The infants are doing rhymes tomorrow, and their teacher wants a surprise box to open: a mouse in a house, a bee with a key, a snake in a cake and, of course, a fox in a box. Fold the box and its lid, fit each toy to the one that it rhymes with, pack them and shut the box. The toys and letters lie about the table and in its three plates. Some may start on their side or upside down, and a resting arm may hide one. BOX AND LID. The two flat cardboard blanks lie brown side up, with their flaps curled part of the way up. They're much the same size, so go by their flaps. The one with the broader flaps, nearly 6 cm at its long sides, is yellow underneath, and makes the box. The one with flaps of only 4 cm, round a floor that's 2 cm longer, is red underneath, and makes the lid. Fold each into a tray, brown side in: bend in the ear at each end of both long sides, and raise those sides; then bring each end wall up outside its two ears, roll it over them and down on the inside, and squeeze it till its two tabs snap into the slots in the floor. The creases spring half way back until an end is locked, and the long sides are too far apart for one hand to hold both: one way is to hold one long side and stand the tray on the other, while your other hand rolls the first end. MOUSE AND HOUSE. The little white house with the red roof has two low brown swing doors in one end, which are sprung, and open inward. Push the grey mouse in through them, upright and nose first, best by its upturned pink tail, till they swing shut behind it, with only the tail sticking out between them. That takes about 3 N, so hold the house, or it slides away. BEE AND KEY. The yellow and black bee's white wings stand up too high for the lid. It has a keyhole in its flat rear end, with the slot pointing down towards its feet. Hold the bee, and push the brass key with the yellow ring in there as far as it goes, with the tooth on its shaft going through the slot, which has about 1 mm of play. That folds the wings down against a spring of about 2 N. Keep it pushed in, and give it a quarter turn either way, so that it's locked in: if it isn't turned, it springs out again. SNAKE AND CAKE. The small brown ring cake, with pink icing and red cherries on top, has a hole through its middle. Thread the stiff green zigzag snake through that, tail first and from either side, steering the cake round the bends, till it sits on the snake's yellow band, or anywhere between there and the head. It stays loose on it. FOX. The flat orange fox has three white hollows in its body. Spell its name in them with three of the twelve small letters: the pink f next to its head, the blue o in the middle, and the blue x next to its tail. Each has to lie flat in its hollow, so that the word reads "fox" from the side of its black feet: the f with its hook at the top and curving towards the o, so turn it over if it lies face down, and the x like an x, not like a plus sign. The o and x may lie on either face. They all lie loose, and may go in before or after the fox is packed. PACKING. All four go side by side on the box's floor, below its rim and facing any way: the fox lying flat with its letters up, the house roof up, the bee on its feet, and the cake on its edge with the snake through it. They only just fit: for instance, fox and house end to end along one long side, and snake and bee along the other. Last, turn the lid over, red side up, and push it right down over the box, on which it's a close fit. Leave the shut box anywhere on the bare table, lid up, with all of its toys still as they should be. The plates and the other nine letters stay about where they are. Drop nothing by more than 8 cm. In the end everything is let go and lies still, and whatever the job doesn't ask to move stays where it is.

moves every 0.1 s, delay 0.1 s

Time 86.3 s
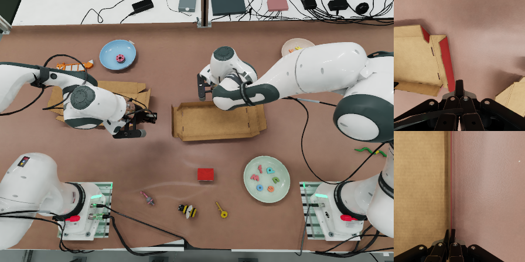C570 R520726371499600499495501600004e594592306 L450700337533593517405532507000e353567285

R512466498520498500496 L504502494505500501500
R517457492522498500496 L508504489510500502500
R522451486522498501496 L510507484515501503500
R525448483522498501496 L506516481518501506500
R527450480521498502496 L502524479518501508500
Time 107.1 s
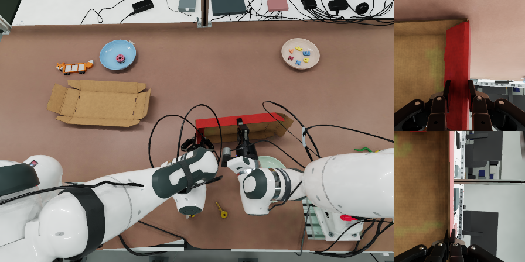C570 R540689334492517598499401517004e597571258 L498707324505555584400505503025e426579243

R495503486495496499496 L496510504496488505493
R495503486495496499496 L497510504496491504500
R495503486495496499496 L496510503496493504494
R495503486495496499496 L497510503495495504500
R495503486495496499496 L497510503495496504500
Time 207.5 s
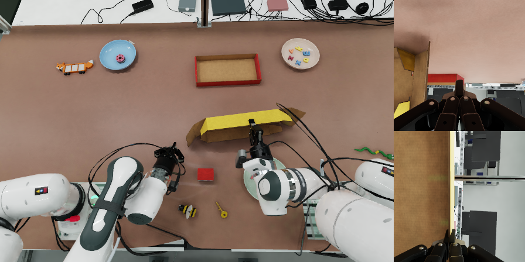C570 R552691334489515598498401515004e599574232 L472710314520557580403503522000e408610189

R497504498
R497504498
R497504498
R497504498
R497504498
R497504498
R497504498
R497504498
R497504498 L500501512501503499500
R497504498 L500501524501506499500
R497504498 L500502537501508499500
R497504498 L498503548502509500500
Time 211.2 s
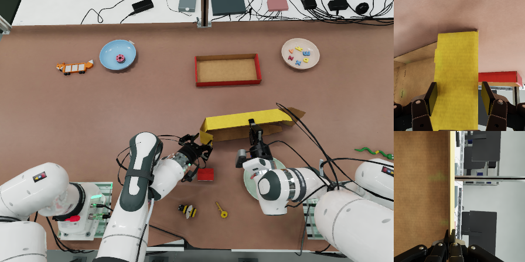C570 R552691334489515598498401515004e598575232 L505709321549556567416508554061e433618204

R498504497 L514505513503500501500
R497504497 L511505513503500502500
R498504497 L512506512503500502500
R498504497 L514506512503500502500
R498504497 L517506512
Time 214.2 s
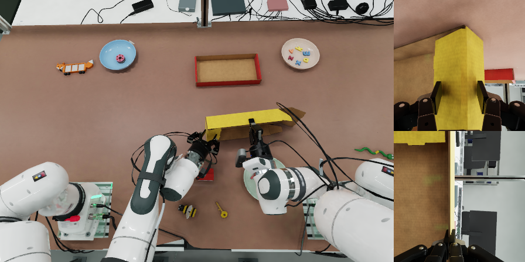C570 R552691335489515598498401515004e598575232 L511711327537555575410504543050e434621205

R497503496 L500499504497484501493
R497503496 L500500504497484501500
R497503496 L499500504496484501493
R497503495 L500500503496484501500
R497503495 L499500504496484501493
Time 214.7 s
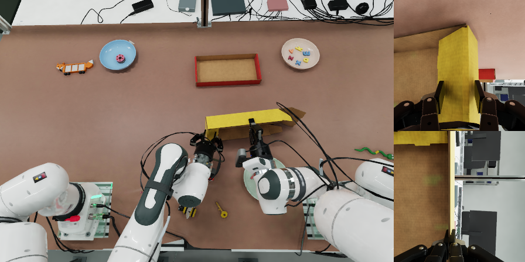C570 R552691335489515598498401515004e598575232 L511711328520554581403502523041e432620203

R497503495 L499500504496484501495
R497503495 L498500504496484501491
R497503495 L498500504496484501495
R497503495 L497500505496484502490
R497503495 L497501505496485502495
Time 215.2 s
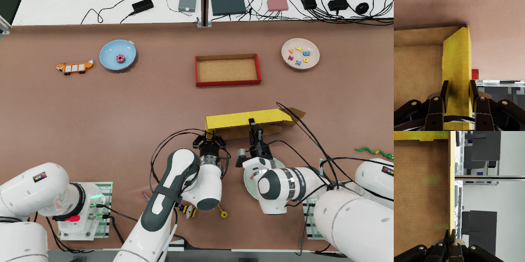C570 R552691335489515598498401515004e598575232 L510711328505555584400502505031e433620203

R497503495 L496501505496488501490
R497503495 L497501504497491501495
R497503495 L495501504497493501490
R497503495 L496502504497495500494e506486514
R497503495 L496502504497496500493e506486513
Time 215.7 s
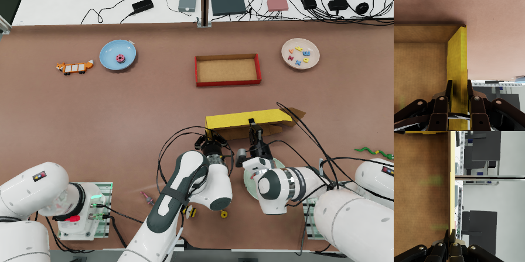C570 R552691335489515598498401515004e598575232 L508711328493555583400501491018e434620205

R497503495 L498502504497498500500
R497503495 L499502504497498501500
R497503495 L500502503497499501500
R497503495 L500502503497499501500
R497503495 L500502504497499501500
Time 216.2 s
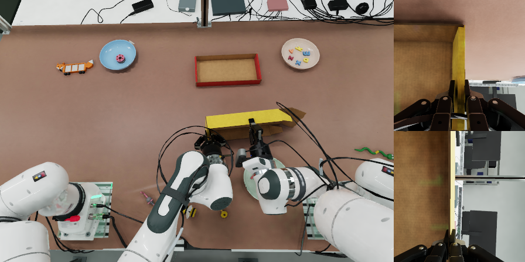C570 R552691335489515598498401515004e598575232 L508711328492555583401501489014e434620205

R497503495 L500502503497499501500
R497503495 L500502503497499501500
R497503495 L500502503
R497503495 L500502503
R497503495 L500501503
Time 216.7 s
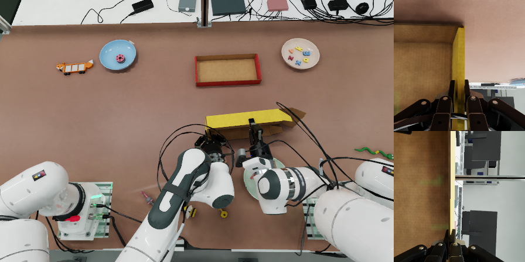C570 R552691335489515598498401515004e598575232 L508711328490557581401501487014e435617207

R497503495 L500501503
R497503495 L500501503
R497503495 L500501503
R497503495 L500501503
R497503495 L500501503
R497503495 L500501503
R497503495 L500501503
R497503495 L500501503
R497503495 L500501503
R497503495 L500501503
R497503495 L500501503
R497503495 L500501503
R497503495 L500501503500501501486
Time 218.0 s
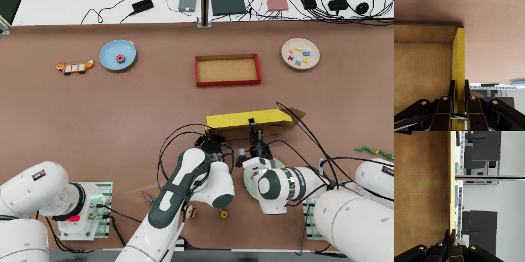C570 R552691335489515598498401515004e598575232 L508711328490557581401501487014e435616208

R497503495 L500501503500501501486
R497503495 L500501503500501501486
R497503495 L500501503
R497503495 L500501503
R497503495 L500501503
R497503495 L500501503
R497503495 L500501503
R497503495 L500501503
R497503495 L500501503
R497503495 L500501503
R497503495 L500501503
R497503495 L500501503
R497503495 L500501503
R497503495 L500501503
R497503495 L500501503
R497503495 L500501503
R497503495 L500501503
R497503495 L500501503
R497503495 L500501503
R497503495 L500501503
R497503495 L500501503
R497503495498499499531 L500501503
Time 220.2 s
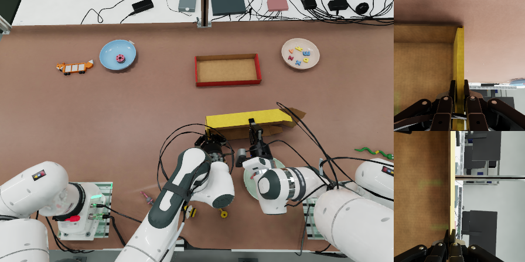C570 R552691335489515598498401515004e598575232 L507711328490557581401500487013e435616208

R497503495498499499531 L500501503
R497503495498499499530 L500501503
R498496499501499500517 L500501503
R500491503 L499501503500501501489
R502489505503501500500 L498501501500501501489
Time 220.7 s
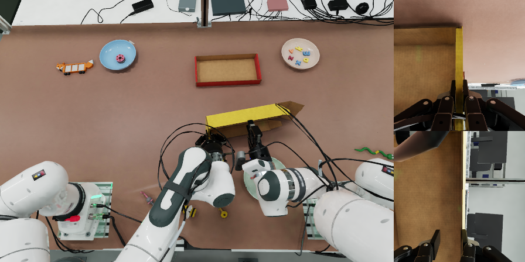C570 R551695332487520597497402520035e598575232 L508711329490558581401501488011e436616208

R503490505503501500500 L498501499500501501489
R503491505503501500500 L498500498
R502493503 L498500498
R502495502 L498500498
R501498500 L498500498
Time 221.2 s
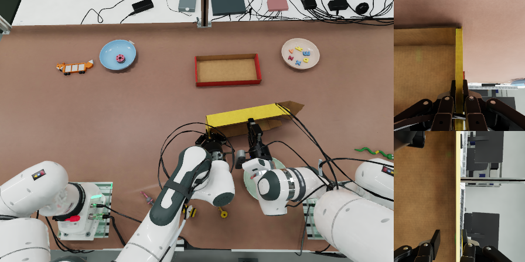C570 R551693334488517598498402517035e598575232 L508711330490557581401500488010e436616209

L498500498
L498500498
R502500499 L498500498
R504498485497501500500 L498500498
R507496470495501500500 L498500498
R510496462494501500500 L498500499
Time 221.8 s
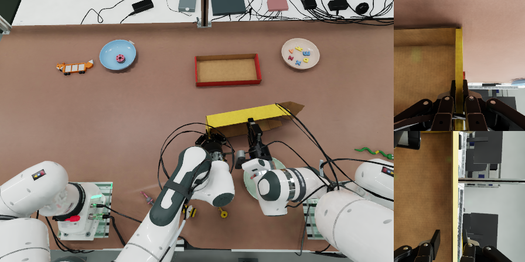C570 R551691333487517598497401516035e600574233 L508711329491557581401500488010e436616209

R514499466486502499500e547462570 L498494499
R517503475479503499500e558460603 L498488499500499500490
R519506487473505498473 L498483498
R517507493469506499473 L499477499
R514506497467505500476 L494476501493498498490
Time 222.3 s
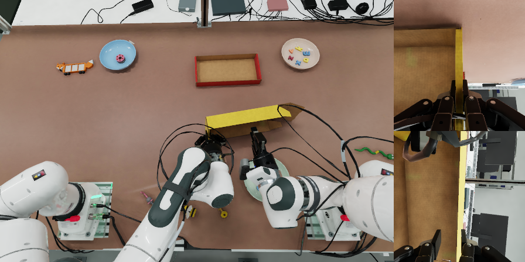C570 R553691323487527595493404527032e611565248 L508711328491558581401500489010e435616208

R512504497468504501492e597508619 L489476502485499498490
R511503497469504502500 L484478503478499498490
R509502497470503502500 L483481504473499497490
R508500497472503502500 L484485504470499495490
R507500497472503502500 L486487505470499494490
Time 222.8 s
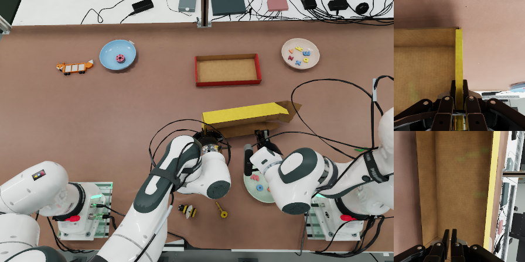C570 R558694322494563577492422563007e642565288 L503704329491570571401497490010e432600216

R507501496471503502500 L487489504470499494490
R507500497471504501500 L489492503470499494490e473441578
R506498498472504501500e552526514 L491495502470499494490e473451577
R504496500472504502500e545524510 L491495503470499494490
R502494502473504502500 L491495504471499494490
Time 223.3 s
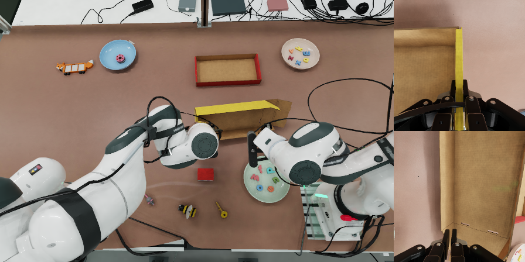C570 R562697320498584554491446584007e662575300 L496703331493588546400496492010e425579238

R502494504473505502500 L491496505471499495490
R501493505474505502500 L492498506472499495490
R501492505474505502500 L494500508473499496490
R501491506474506502500 L496503511473499496490
R502491507474506502500 L497506512474499496490
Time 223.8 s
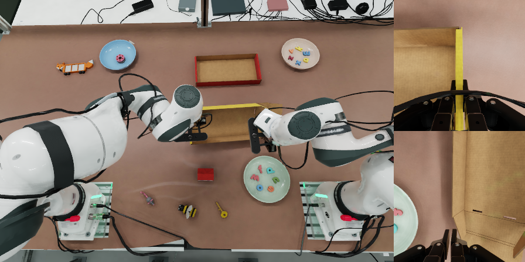C570 R566699318502598519491481598007e673584305 L488705332496600509400497495010e418571260

R500489508482506502500 L497509513474499496490
R497488509490505503500 L498512515474499496490
R495487508496505502500 L498518517475499497490
R494487507499504502500 L500523519477499498490
R495487508500504501500 L505522518482499499490
